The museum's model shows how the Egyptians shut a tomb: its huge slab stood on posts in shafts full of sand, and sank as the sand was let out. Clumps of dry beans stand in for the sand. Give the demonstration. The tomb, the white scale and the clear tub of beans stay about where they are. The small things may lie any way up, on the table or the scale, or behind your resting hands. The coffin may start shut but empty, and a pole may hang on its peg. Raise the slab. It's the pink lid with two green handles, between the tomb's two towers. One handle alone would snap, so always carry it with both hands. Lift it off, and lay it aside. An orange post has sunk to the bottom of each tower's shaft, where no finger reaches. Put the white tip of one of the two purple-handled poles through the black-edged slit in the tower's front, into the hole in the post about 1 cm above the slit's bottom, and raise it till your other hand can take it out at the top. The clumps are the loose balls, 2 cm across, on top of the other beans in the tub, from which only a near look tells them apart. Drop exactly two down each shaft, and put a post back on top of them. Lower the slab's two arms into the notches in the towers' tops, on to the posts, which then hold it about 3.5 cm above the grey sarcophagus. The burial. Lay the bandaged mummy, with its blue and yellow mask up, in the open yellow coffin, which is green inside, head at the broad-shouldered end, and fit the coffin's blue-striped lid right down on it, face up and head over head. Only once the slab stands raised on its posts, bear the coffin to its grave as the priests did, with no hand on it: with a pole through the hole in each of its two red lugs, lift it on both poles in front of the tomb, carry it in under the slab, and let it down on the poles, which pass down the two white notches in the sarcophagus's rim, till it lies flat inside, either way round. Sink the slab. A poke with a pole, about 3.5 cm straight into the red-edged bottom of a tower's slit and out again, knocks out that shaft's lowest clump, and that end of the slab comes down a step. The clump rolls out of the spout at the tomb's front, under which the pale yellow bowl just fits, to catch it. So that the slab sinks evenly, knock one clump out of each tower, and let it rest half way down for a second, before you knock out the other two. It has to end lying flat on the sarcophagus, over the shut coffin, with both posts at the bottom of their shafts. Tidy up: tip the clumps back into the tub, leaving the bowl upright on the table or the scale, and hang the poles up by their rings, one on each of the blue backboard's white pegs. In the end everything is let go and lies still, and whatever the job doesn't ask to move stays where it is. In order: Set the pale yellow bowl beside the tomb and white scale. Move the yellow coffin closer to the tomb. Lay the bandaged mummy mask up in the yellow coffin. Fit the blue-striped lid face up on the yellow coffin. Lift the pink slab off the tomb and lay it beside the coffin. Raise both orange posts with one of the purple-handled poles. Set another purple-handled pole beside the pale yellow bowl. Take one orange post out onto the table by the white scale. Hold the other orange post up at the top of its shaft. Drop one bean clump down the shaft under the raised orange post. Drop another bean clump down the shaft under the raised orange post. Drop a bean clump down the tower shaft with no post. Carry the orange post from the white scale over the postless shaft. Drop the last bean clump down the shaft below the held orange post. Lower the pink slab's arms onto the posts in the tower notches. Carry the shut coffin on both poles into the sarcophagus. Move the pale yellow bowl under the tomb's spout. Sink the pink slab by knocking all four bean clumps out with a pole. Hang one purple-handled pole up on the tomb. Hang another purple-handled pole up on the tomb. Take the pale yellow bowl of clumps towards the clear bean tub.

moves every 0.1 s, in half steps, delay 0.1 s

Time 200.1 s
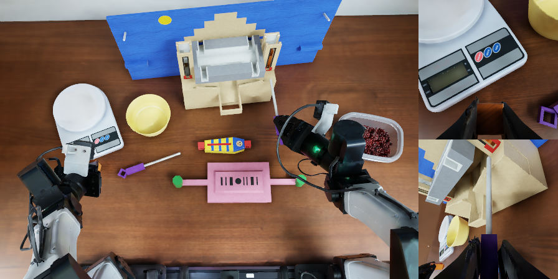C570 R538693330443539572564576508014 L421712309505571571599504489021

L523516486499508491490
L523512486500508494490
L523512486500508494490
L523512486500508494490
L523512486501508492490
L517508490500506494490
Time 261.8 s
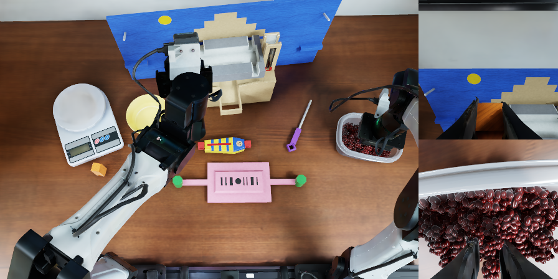C570 R597711323504600505596497471016 L481647351488516598599501512021

hold
R499502502
R499506502
R500514500
R501522498
R499526493498500499509
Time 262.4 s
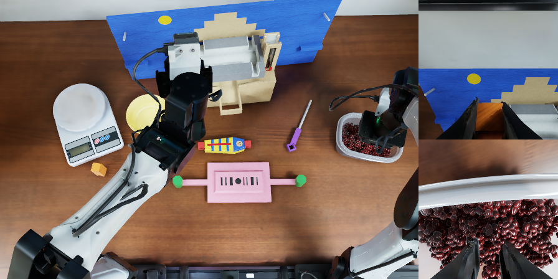C570 R598712325505600507596497471016 L481647351488516598599501512021

R496530488496500500509
R494534478493500501505
R494538474490500502500
R493540471490500502500
R491542470490500502500
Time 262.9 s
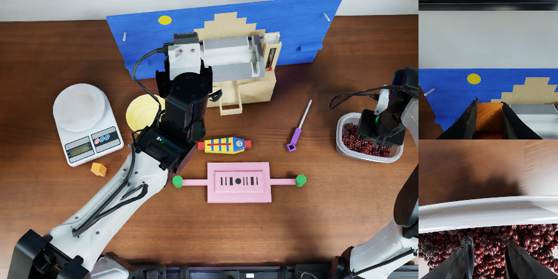C570 R599713327506599510596497471025 L481647351488516598599501512021

R492542468490500504500
R491540466488500504500
R491540466488500504500
R488538467488500504500
R489538465488500504500
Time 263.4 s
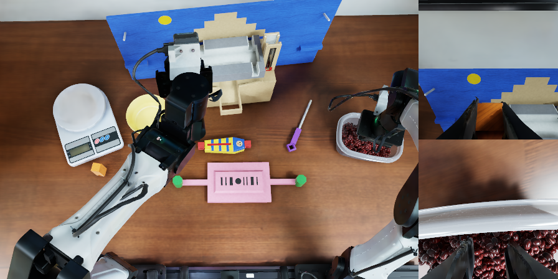C570 R599714327506599511596497471025 L481647351488516598599501512021

R491538466488500504500
R491538466488500504489
R489538465488500504489
R489536465486500503494
R490530468488500504495
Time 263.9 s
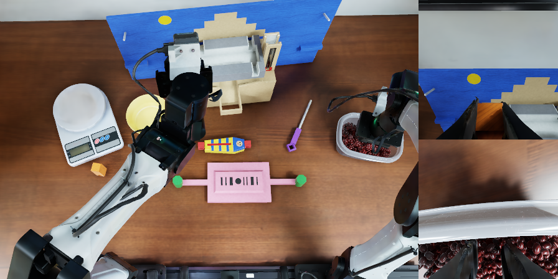C570 R598715327506599511596497471018 L481647351488516598599501512021

R491526470488500504495
R491526470488500504495
R495518481493500501506
R499508493496500500500
R500482494493500501500
R500456496490500502500
R500426500493500501500
R502408505
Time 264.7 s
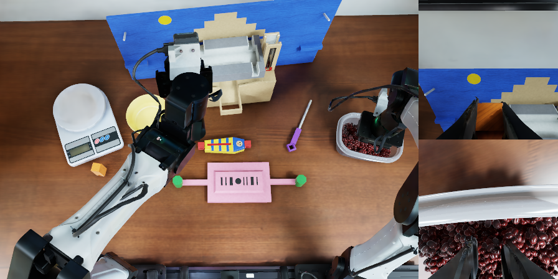C570 R598712325504600506596498471018 L481647351488516598599501512021

R489410506508500497500
R474408506513500495500
R446418510522500494500
R425432514527502492500
R431454504520506493500
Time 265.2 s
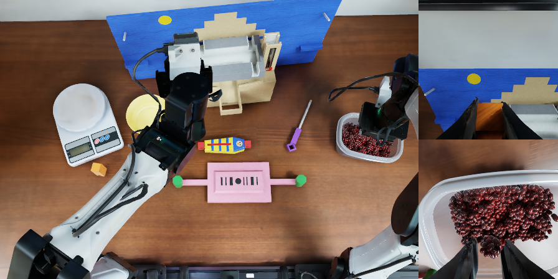C570 R590699326505599510597498474018 L481647351488516598599501512021

R448474494513508495500
R480486492506510496500
R496486490506508496500
R501484492506508496500
R501484492504506495500
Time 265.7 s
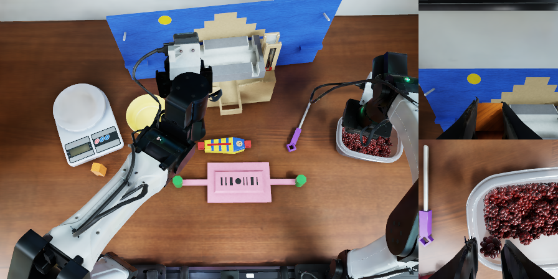C570 R584698327505599513596498473018 L481647351488516598599501512021

R501484492504504495500
R501484492504504495500
R500486494
R500492496
hold
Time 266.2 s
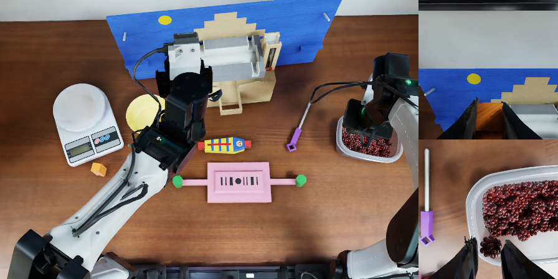C570 R584695326508598516596497471018 L481647351488516598599501512021

R500502496
hold
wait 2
R474478521511492500500
R445454542522486498500
R416426571536480498500
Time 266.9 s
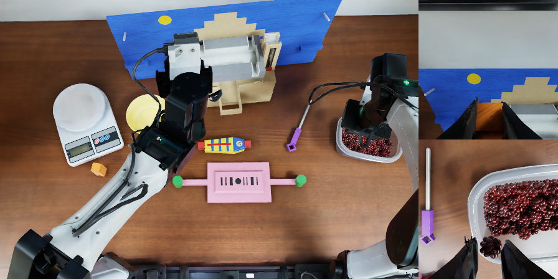C570 R580694327508598518597497474018 L481647351488516598599501512021

R404404590545478497500
R398390603552478496500
R398386603552480496500
R400386599551480497500
R402386600551480497500
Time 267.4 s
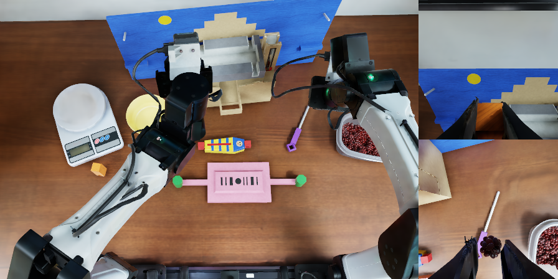C570 R557677344503587549600500493018 L481647351488516598599501512021

R402394600547480496500
R400404599544478493500
R410434595538480492500
R424454588532482490500
R456500573517488490500
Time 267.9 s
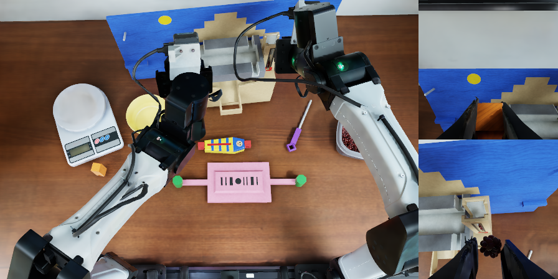C570 R538659360495568573600501506018 L481647351488516598599501512021

R478532562508494490500
R493542547503498493500
R498538536500498494500
R501530524498498495500
R503530519496498494500
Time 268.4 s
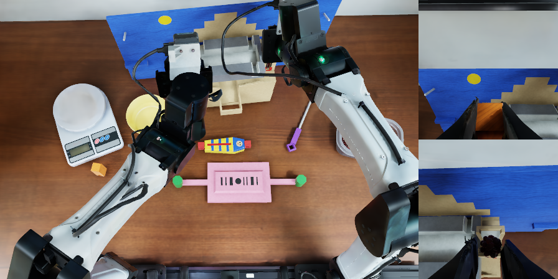C570 R534661368493563577600499509018 L481647351488516598599501512021

R501528518498498495500
R502524516498498495500
R502526516498498495500
R503528514496498494500
R502522512496498494500
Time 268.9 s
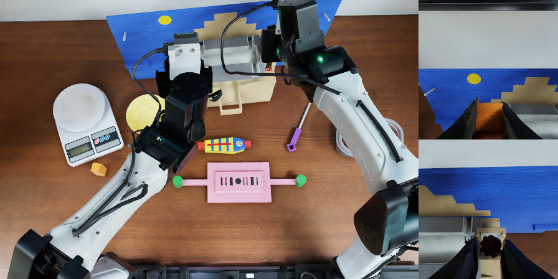C570 R533662369494564577599498510018 L481647351488516598599501512021

R501512507
R502498505
R503490503
R501490503
R501492503
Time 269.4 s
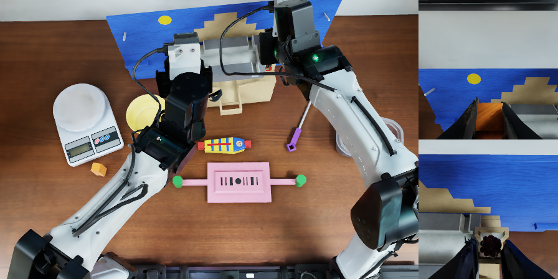C570 R533665370494565576599496511018 L481647351488516598599501512021

R503490503
R501492503
R501494503
hold
hold
hold
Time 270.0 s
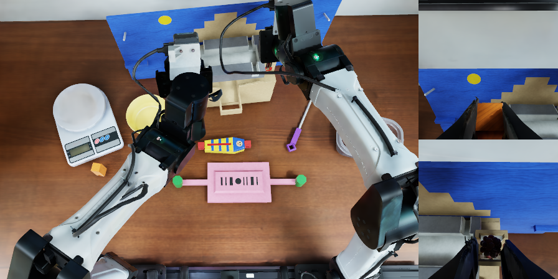C570 R533664370494564576599496511018 L481647351488516598599501512021

hold
R502502501499500502514
R502502501499500502513
R500500500500500500507
hold
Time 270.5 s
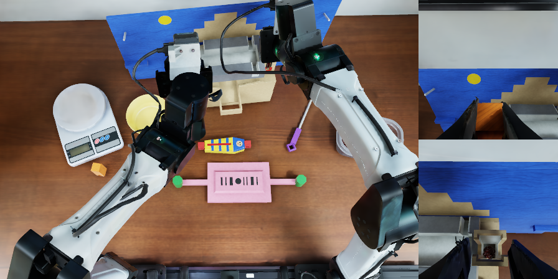C570 R534664370494564576599496511030 L481647351488516598599501512021

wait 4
R499488491502500501500
R501476483504500502500
R505450463508500501500
R508422445514500504500
R542450425503508503485 L540498519
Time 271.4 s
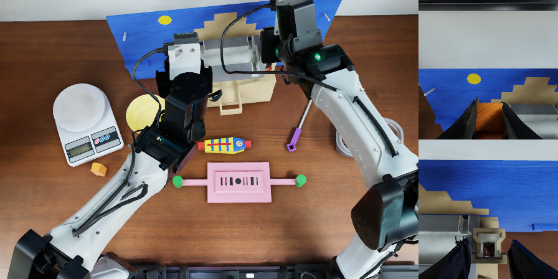C570 R535661368494564577599496510030 L481647351488516598599501512021

R573496414488514504485 L580498536497500501490
R596556410472518505493 L624496556496500500490
R614590415463522506500 L641496561494498500490
R612598414459522509500 L642490564497494497490
R604590413462520512500 L638486564500492496490
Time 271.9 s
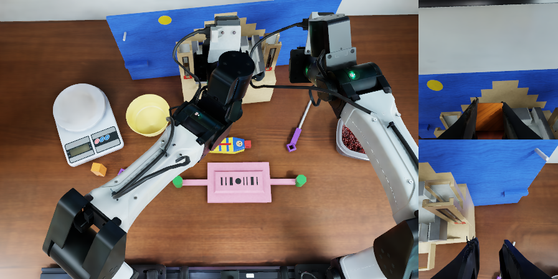C570 R552667354503574567600495500016 L502648360491520598600504508021

R600584412464520513500 L637486562500492496490
R598584411464520513500 L637486562500492496490
R596586410465518511500 L596506540494492493490
R596586410465516511500 L552526520490492494490
R594588409463514511500 L517538505486492492490
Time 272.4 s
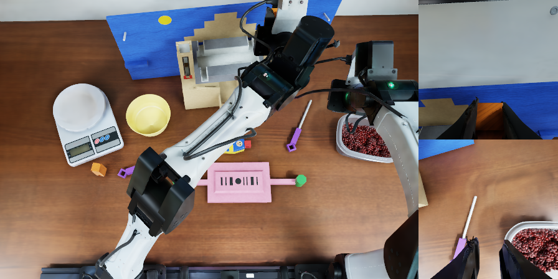C570 R576685338510590542598498482016 L528649373490527596599506508021

R594590411463514511500 L506536502485492489490
R581590421464510509500 L506532502489494491490
R568592425464508509500 L509528504491496490490
R533564447475502507500 L512522503494498493490
R506538466486496507500 L512514503
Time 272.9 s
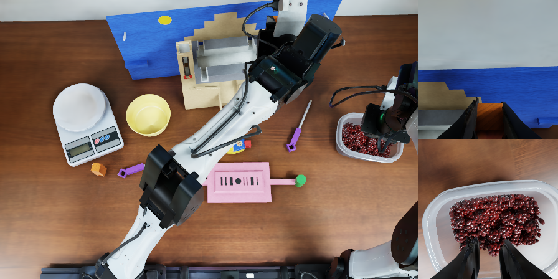C570 R598700324511598518595495469016 L529655372488536592599504511021

R490520478493494506500 L510510502
R487518479495496507500 L508508501
R487518479495498507500 L508510501
R487518479495498507500 L508510501
R491510485496498505500 L506510502
